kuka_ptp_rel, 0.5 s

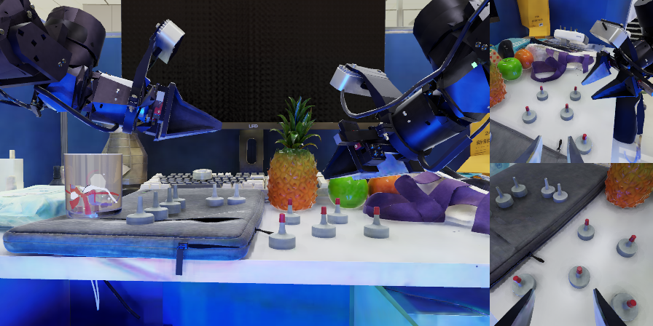R joints 15 94 42 22 -19 -9, 411 -140 89, 70 50 -50, 57 -82 -2, 48. L joints -18 110 62 27 52 16, 420 26 149, 30 -93 -21, -95 -31 4, 22. Camera -25 -14 116, 100 -1 -3, -1 -100 0

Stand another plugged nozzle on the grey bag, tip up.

R: PTP_REL {A1 -11.16, A2 8.38, A3 0.28, A4 6.00, A5 -8.24, A6 -4.74}
R: GRIP(48.4)
L: PTP_REL {A1 -2.57, A2 7.85, A3 4.61, A4 10.46, A5 4.47, A6 -4.86}
L: GRIP(21.8)
